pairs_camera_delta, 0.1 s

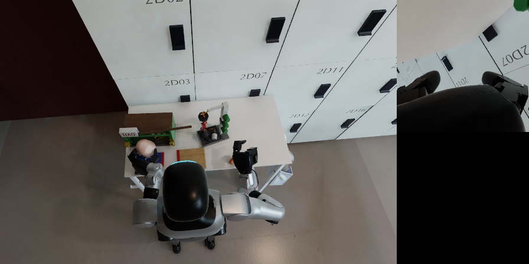R 219 66 1036, 48 -53 70, -62 -77 -16, 58, tips -18 50 129, -20 117 126, -50 44 58. L -250 83 1106, 6 -75 65, -99 3 13, 81, tips 17 36 124, 17 128 132, 46 41 54. Camera 1085, -2 -46 -89

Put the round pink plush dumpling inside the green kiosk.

R: position x=+0 y=+0 z=+0 rotation rx=+0.1 ry=+0.0 rz=-0.1 grip=+5 thumb thumb_x=+0 thumb_y=+1 thumb_z=+0 index index_x=+0 index_y=-1 index_z=+0 | L: position x=-2 y=-18 z=+11 rotation rx=-0.3 ry=-1.7 rz=-1.4 grip=-43 thumb thumb_x=+0 thumb_y=+0 thumb_z=+0 index index_x=+0 index_y=+1 index_z=+0
